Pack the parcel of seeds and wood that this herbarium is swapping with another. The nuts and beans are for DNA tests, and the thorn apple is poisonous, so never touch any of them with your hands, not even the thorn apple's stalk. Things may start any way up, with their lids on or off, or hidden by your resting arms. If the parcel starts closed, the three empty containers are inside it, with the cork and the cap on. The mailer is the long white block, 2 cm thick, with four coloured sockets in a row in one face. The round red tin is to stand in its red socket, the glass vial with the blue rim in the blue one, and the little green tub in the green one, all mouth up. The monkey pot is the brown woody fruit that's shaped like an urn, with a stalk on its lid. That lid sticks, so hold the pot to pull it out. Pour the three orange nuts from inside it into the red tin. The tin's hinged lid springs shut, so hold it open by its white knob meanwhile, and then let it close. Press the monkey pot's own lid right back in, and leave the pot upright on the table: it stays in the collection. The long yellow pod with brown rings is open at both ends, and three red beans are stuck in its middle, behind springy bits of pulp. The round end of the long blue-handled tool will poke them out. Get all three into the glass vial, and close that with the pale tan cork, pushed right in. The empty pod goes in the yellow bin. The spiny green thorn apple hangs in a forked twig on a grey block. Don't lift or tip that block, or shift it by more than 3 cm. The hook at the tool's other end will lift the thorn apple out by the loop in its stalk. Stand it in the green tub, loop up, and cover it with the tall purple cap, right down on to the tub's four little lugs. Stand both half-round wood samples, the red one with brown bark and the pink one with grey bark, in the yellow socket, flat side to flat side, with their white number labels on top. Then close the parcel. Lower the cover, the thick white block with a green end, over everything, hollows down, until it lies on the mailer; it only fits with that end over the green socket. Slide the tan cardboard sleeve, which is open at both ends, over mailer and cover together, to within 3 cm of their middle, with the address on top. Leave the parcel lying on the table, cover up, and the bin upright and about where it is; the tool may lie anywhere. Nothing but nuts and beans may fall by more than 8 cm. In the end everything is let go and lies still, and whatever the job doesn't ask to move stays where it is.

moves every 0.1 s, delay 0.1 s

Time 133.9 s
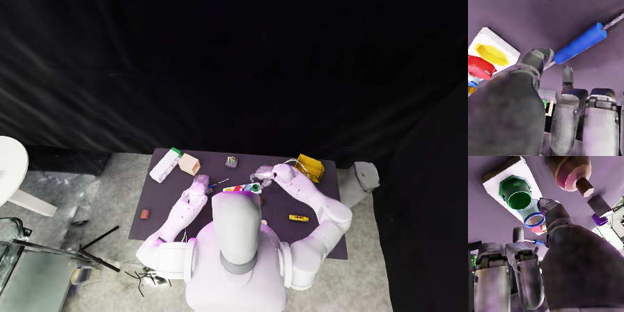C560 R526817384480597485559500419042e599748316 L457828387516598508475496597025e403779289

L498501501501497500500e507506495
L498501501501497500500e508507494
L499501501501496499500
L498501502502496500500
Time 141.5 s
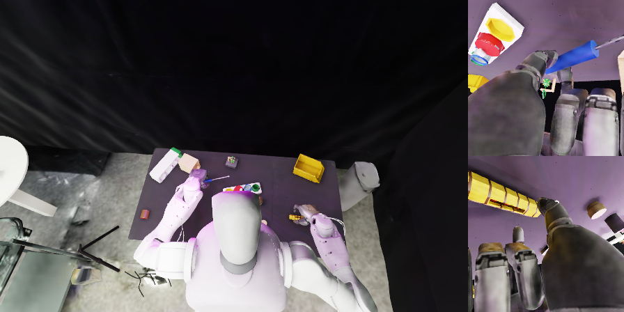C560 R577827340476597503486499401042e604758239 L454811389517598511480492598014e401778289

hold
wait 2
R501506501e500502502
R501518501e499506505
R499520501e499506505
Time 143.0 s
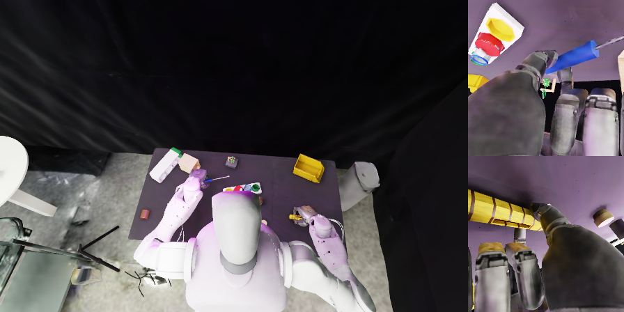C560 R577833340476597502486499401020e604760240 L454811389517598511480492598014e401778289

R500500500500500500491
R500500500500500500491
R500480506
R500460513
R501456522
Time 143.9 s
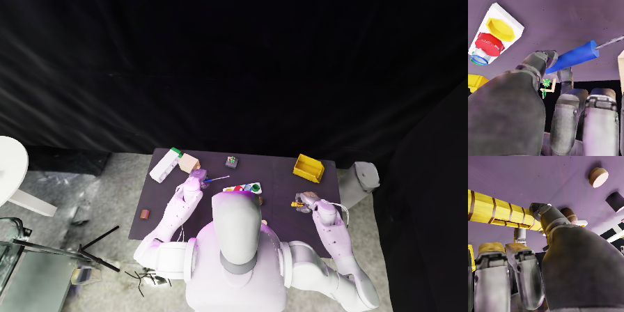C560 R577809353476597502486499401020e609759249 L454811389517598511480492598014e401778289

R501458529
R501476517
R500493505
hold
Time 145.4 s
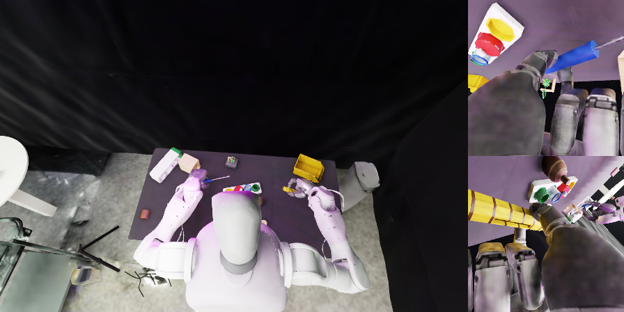C560 R564802370444583503476488404020e607767265 L454811389517598511480492598014e401778289

R440509533493508529490e478525534
R434506533491506528490e477521539
R431503531489503526490e476517542
R431500527488502522490e475512542
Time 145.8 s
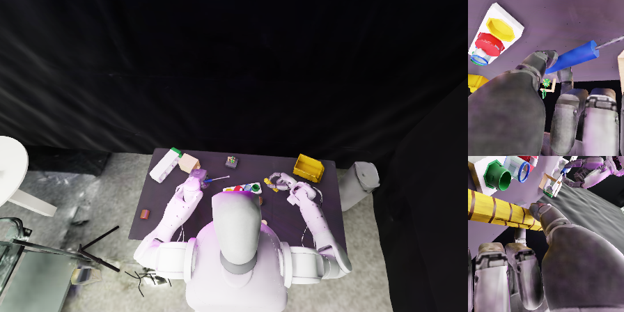C560 R538805384415553502477465409020e597776279 L454811389517598511480492598014e401778289

R434499523489501517490e477507540
R442498518490499513490e479502537
R452498513491499509490e482499531
R464498509493499506490e486498523
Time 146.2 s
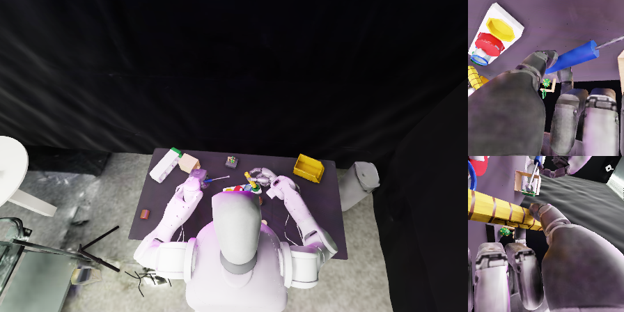C560 R512805392405531495487446417020e588779294 L454811389517598511480492598014e401778289

R479499505496499503490e492499514
R493499503e497499505
hold
hold
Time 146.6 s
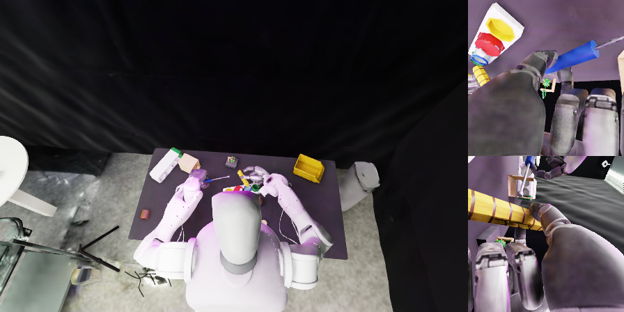C560 R504804394404527493490441420020e585779300 L454811389517598511480492598014e401778289

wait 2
R500502500
R500504500499500500490
R499504500
R499504499499500499490
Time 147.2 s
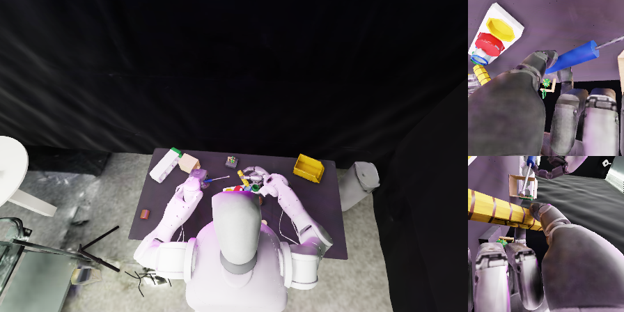C560 R504805394404527493489441420020e585779300 L454811389517598511480492598014e401778289

R499503499
R500504500
R500504500499500499490e504496504
R499502500e505495504
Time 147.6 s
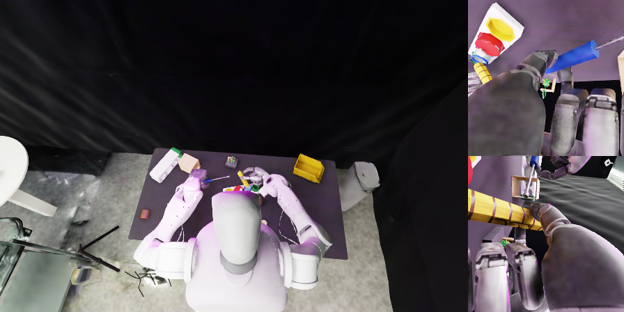C560 R504807394404528492489440421020e584779300 L454811389517598511480492598014e401778289

hold
hold
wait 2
L500479500
L500458500
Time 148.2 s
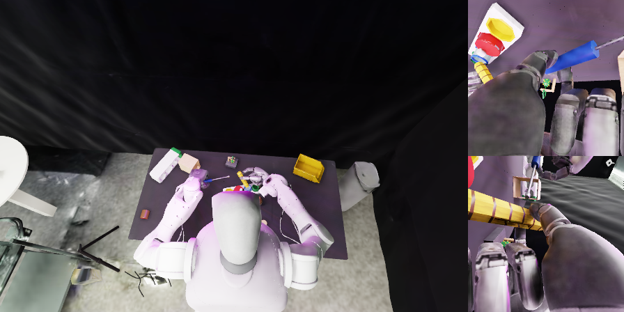C560 R504807394404528492489439421020e585778301 L454810389517598511480493598014e401778290

L499450502
L499451501
L500451501e516506514
L500452501e520507517
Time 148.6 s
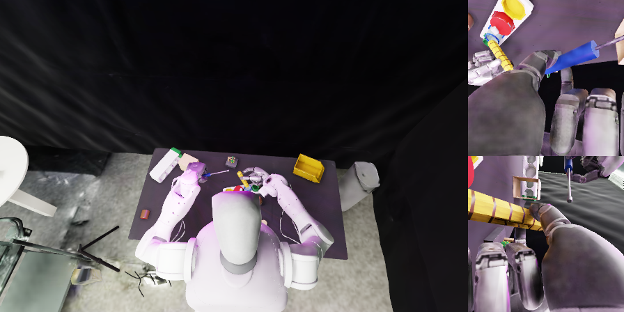C560 R504807394404528492489439421020e585778301 L454790389517598511480493598014e402777294

L501472501
L500492501
hold
hold
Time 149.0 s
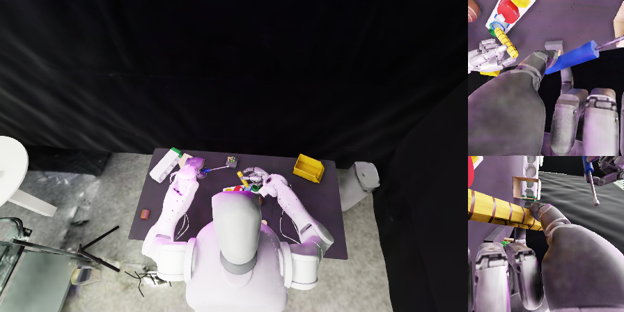C560 R504807394404528492489439421020e585778301 L454780389517598511480492598014e407779298

L500488500
L499476500502502499490
L499483501502502499490
L499496501
hold
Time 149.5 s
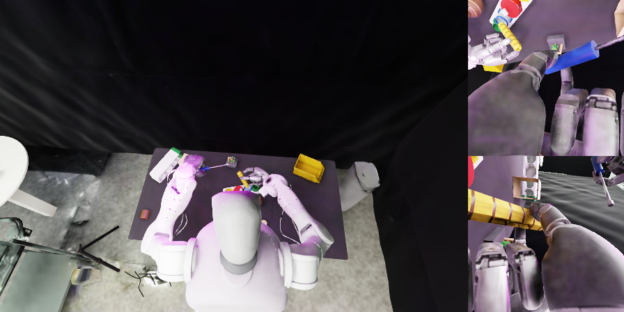C560 R504807394404528492489439421020e585778301 L454774389518598513481491598014e405777300

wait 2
L499488500502501500490
L499488500
L499496501
L500500500
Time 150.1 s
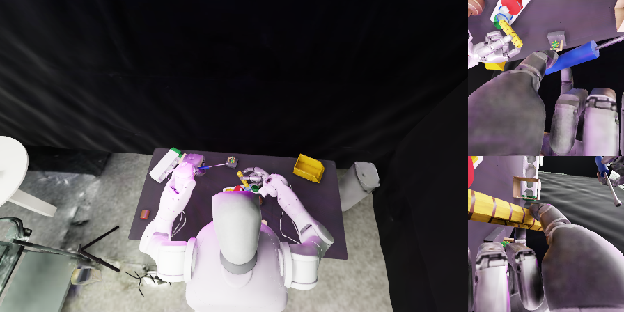C560 R504807394404528492489439421020e585778301 L454771390519597514483489598014e405776301

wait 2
L502501502500501500490e501500502
L510503507499503499490e503498509
L521506514498507499490e507495518
L531507519497510500490e510491527
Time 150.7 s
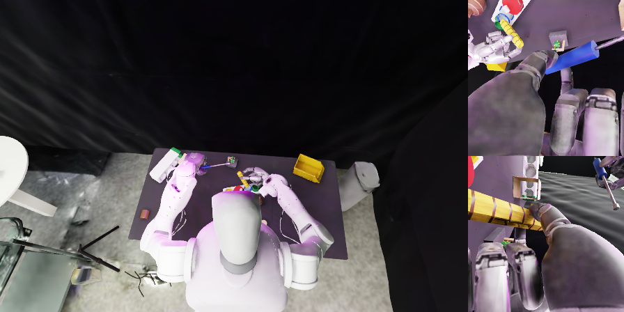C560 R504807394404528492489439421020e585778301 L457773392519597512486491599014e406775304

L537508522496512502490e513487533
L540508525496514503490e515482537
L541508526497515505490e517477539
L537507526497515508490e517472539
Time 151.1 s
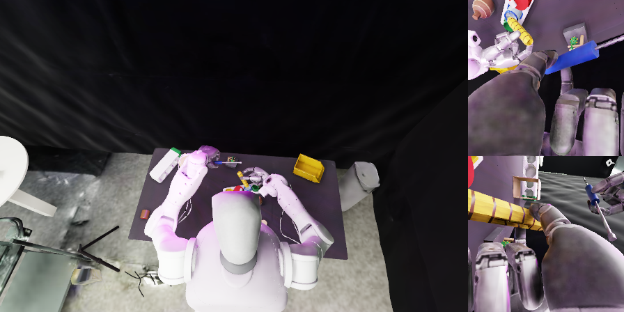C560 R504807394404528492489439421020e585778301 L473777402517598502505497600014e411769318

L530506525497514510490e518467537
L521503525498512512490e517464534
L511500526499510514490e516462530
L501496526500507514490e515463525
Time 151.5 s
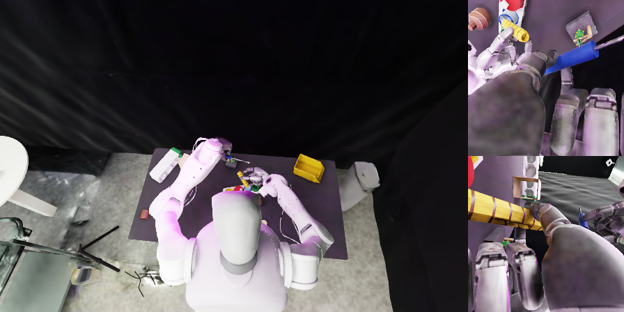C560 R504807394404528492489439421020e585778301 L483780413500600495524504597014e418755333

L494493524501505513490e513466519
L490491521501503511490e510471514
L490491516500502508490e508477510
L494493509500501505490e505486505
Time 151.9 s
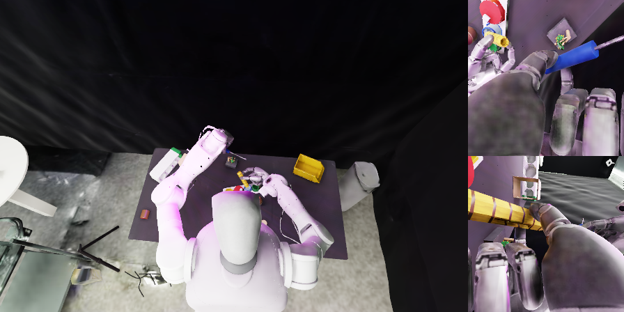C560 R504807394404528492489439421020e585778301 L480778422482598496529509595014e423742341

L498497503e502495502
hold
hold
hold
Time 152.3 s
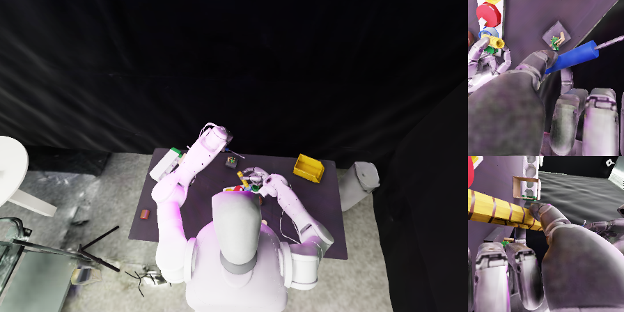C560 R504807394404528492489439421020e585778301 L479777423479598496530510595014e424738342

hold
L502499500501502500490e499498500
L506496501504505502490e498493501
L510493502507510504490e497487502
L513492501508514506490e496481503
L513494499509516507490e495476503
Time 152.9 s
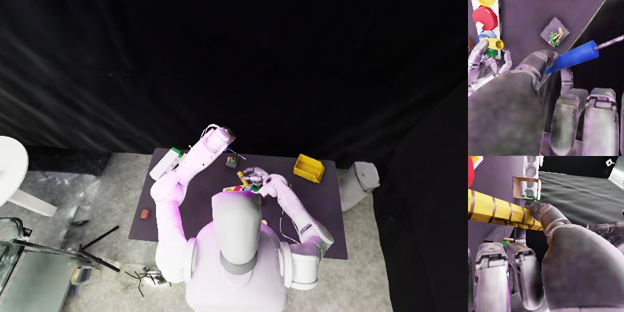C560 R504807394404528492489439421020e585778301 L483775424475597505540505592014e423735342

L510497496508518508490e493474502
L504501495506518509490e493474500
L499505493505517509490e493474499
L494508492503515509490e493476498
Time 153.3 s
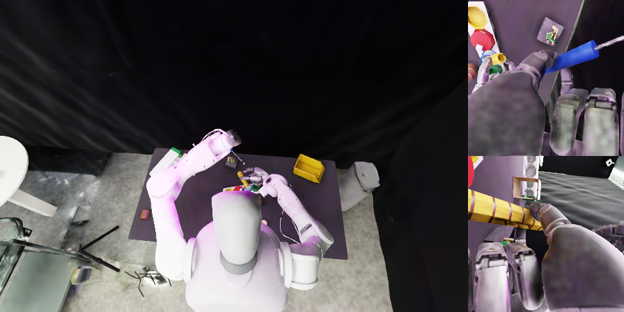C560 R504807394404528492489439421020e585778301 L486775422467591523562503578014e420725343

L491509493502512508490e494479498
L491507495501509505490e495484498
L493504497500505503490e496491498
L497501499e499497499
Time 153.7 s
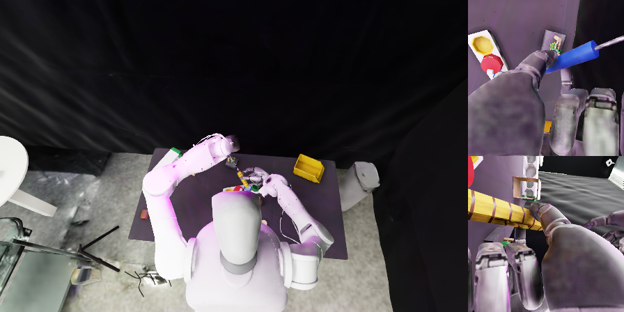C560 R504807394404528492489439421020e585778301 L483779419462587531573508567014e418717342

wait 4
L501501499
L501502498499500499490
L501503498
L501503497
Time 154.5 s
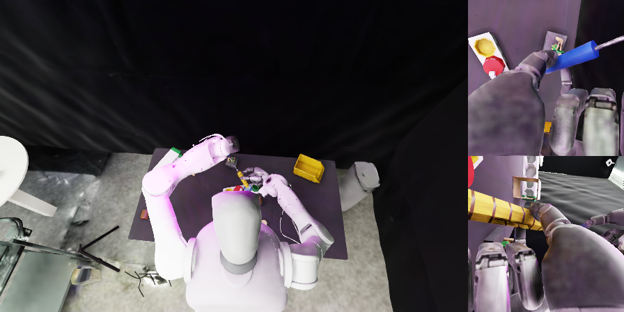C560 R504807394404528492489439421020e585778301 L483779419462587531574509567014e418716342

L502503497499500499490
L501503498e502495500
L501503498499500500490e502494500
L502501499
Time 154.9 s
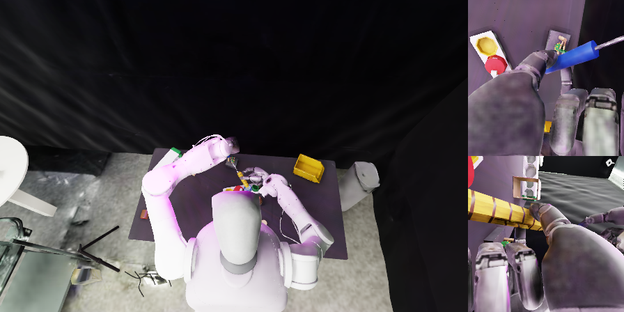C560 R504807394404528492489439421020e585778301 L483781417463588529574509566014e418716342

L502503498
L502503497
L502503497
L502503497
